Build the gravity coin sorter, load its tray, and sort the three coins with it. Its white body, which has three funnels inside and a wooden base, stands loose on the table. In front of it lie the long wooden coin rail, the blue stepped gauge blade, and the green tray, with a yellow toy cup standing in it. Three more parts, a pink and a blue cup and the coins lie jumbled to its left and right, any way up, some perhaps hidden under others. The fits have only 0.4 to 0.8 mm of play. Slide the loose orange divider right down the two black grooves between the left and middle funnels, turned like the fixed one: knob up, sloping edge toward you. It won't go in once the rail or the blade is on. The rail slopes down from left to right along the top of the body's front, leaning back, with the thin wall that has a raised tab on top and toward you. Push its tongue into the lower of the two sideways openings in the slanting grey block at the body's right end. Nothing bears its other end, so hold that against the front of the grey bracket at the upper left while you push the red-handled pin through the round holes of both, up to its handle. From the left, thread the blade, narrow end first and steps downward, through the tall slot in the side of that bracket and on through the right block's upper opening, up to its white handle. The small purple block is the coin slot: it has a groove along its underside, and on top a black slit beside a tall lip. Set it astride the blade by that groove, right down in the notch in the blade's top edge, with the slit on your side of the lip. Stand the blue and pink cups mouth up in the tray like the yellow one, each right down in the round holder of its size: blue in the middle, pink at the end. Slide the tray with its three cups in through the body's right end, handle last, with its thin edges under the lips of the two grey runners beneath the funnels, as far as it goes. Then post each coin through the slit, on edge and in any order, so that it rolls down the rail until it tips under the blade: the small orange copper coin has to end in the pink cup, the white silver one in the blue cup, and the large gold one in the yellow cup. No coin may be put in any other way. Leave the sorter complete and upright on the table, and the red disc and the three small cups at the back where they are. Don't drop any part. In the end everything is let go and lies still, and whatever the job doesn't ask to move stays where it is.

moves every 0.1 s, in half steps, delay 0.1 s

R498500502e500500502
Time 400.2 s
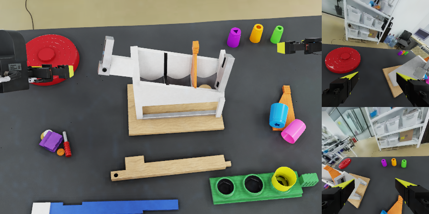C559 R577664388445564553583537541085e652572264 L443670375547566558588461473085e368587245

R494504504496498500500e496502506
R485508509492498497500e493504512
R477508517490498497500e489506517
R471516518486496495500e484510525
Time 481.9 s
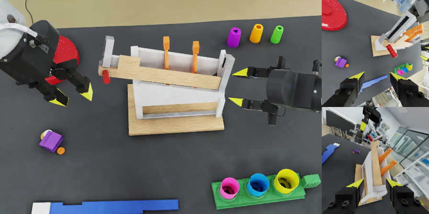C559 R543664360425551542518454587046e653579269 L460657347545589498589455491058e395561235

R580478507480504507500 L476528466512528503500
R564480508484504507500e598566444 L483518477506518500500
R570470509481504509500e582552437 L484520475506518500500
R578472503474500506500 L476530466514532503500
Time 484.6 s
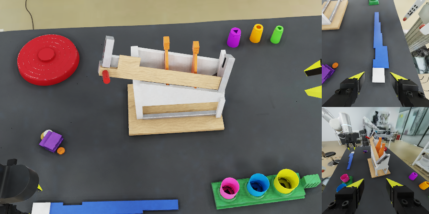C559 R578659359422561514518500598046e686595244 L432703309533594501502500400058e375568219

L509526491
L509520493
L506518496
L506520494
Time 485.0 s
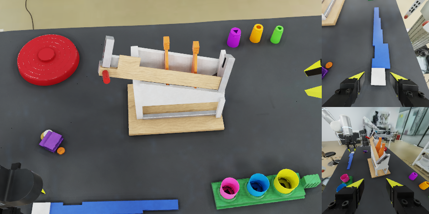C559 R578659359422561514518500598046e686595244 L433708308533595500502500400058e375569224

L508516495
L508514495
L508512497
L506514496
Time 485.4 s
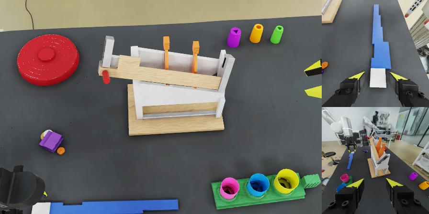C559 R578659359422561514518500598046e686595244 L433711308533595500502499400058e375570227

L506512496
L506508496500500498465
L506504496500500498465
L506504496498500498478
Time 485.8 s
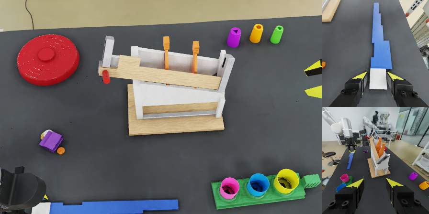C559 R578659359422561514518500598046e686595244 L433712308533594501502500400040e375571228

L506502496498500498489
L504502496500500500489
L504502496500500500489
L504502498
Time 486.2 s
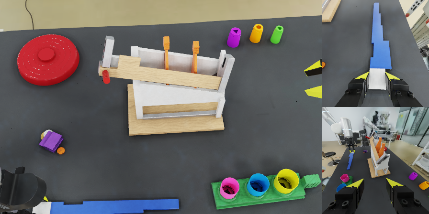C559 R578659359422561514518500598046e686595244 L434712308533594501503500400036e375571228

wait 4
L498476498
L496452500
L473412518512500505490
L452384531521498509490
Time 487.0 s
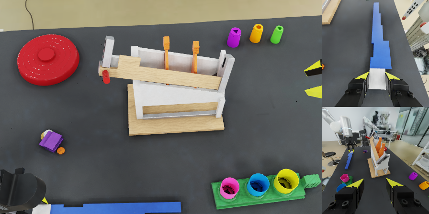C559 R578659359422561514518500598046e686595244 L434708306533594498501498400036e375570222

L429368543529496512490
L419364549531496514490
L417362551535494516490
L422358555539496517490
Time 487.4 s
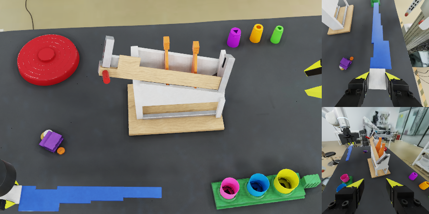C559 R578659359422561514518500598046e686595244 L424689310526596510501510401036e373568203

L430356556541498517490
L432356558543496519490
L438356560547496521490
L442354560549496523490
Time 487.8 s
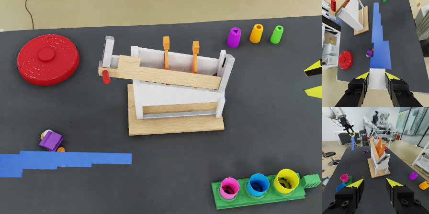C559 R578659359422561514518500598046e686595244 L408661321510592538498539408036e370572182

L446354561551498523490
L446354561550498525490
L458366563550496525490
L473370570552498525490
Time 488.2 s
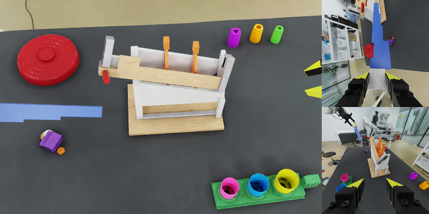C559 R578659359422561514518500598046e686595244 L398636333494574567490566426036e369575175

L498400568545498523490
L514426565535498520490
L529462548519502513490
L534486530510502505490
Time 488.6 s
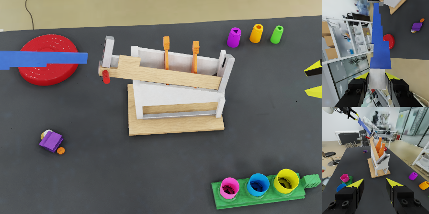C559 R578659359422561514518500598046e686595244 L397619345483551584480582446036e370573180

L531502518
L531506514
L519500509
L508496505
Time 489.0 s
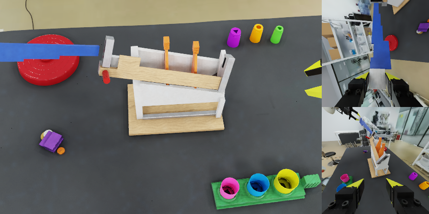C559 R578659359422561514518500598046e686595244 L403620348482549585479583448036e370571185

L500494502
L500494502
L500494502
L500494502
L500494502
L500494502
L500496500
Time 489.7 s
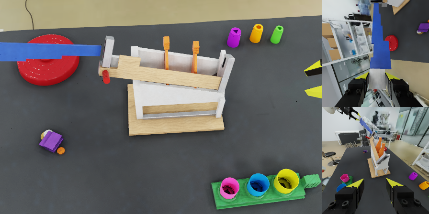C559 R578659359422561514518500598046e686595244 L403620348483549586479583449036e370571186

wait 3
L504500500
L508500499
L510502499
L510502497
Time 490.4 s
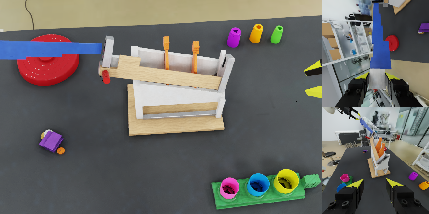C559 R578659359422561514518500598046e686595244 L404619349483548586479584449036e370571186

L508504495
L508502495
L504502494
L504500496
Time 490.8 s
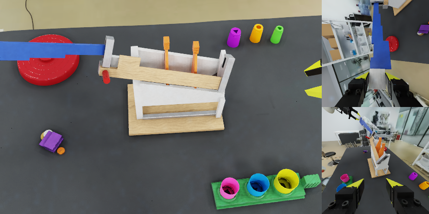C559 R578659359422561514518500598046e686595244 L405619348483548586479583449036e370571186

L502506504498502500490
L499510512498506498490
L488518523496508494490
L480526529495508492490
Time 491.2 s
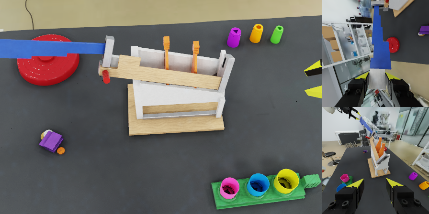C559 R578659359422561514518500598046e686595244 L406618350486548587477584450036e371571187

L480530527494506494490
L487526515494502496490
L489522513496502498490
L491518513496504498490
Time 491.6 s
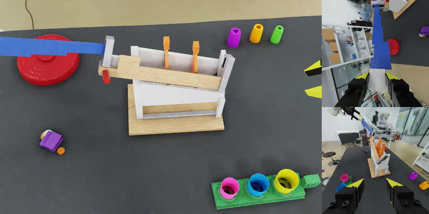C559 R578659359422561514518500598046e686595244 L404621354492550586478584450036e371569192

L491520513496502496490
L491518511496502498490
L493516510496502498490
L493516508498502498490
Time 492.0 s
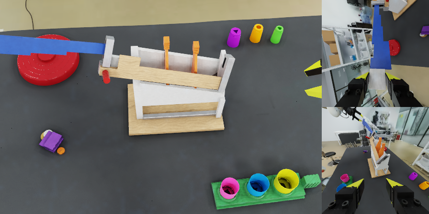C559 R578659359422561514518500598046e686595244 L403622356495551586478583449036e372569195

L493516508498502498490
L493516508496502498490
L494514506
L496512502
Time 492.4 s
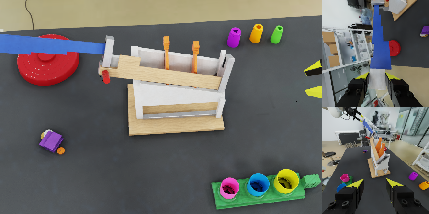C559 R578659359422561514518500598046e686595244 L402623358498552586478583449036e372568197

L496510500
L498510500
L498510500
L498508500
L498506498
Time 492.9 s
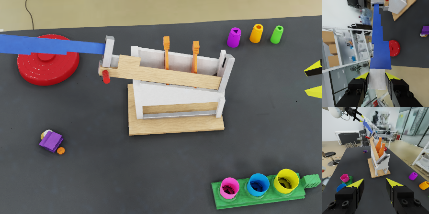C559 R578659359422561514518500598046e686595243 L402624358498552585479583449036e372568198

L498504498
L498504500
L498504500
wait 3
L497512518498508496490
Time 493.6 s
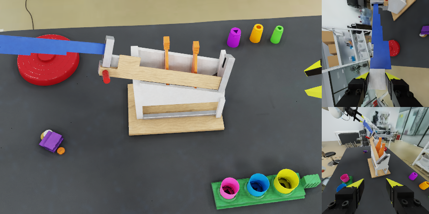C559 R578659359422561514518500598046e686595243 L402624358498552585479583449036e372568199

L494524536497514492490
L495546540493512490490
L510548537493512490490
L532540532495512490490
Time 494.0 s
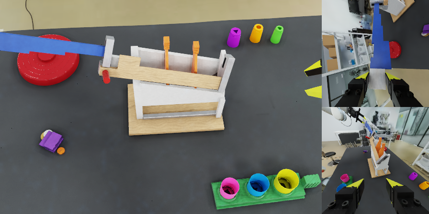C559 R578659359422561514518500598046e686595243 L399627365507553584477583449036e372569206

L546536527495510492490
L567526520498506496490
L577514513
L565506510
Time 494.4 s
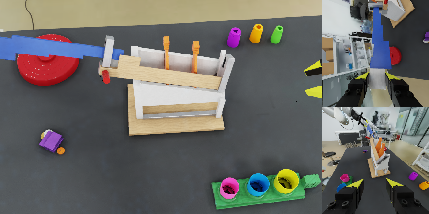C559 R578659359422561514518500598046e686595243 L406634369513556582480583447036e372570215

L559502512
L563506512
L557504512
L559504512
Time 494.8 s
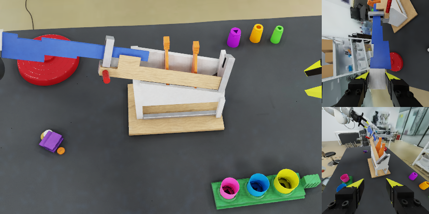C559 R578659359422561514518500598046e686595243 L421638370514556582479583448036e377568222

L565506512
L561506512
L555504512
L550504509
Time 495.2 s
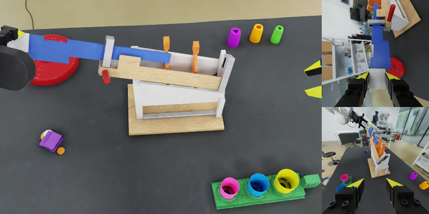C559 R578659359422561514518500598046e686595243 L432641371514556582479583448036e383565228

L546502509
L540498509
L528496508
L524496506
